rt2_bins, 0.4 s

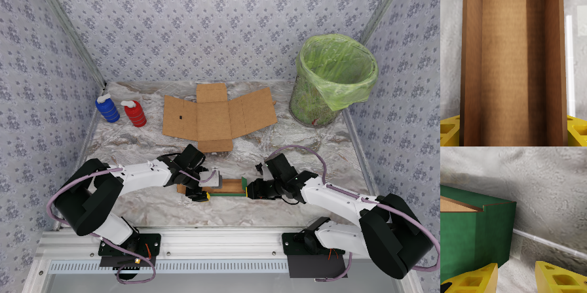R 172 -119 26, 14 53 -84, 11 -85 -52, 28. L 195 51 14, 2 -50 -87, -100 1 -3, 57. Camera -112 -1 853, 50 0 -87, 0 -100 -1

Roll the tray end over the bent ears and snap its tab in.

0 127 131 122 85 127 118 173 128 129 128 129 128 130 130
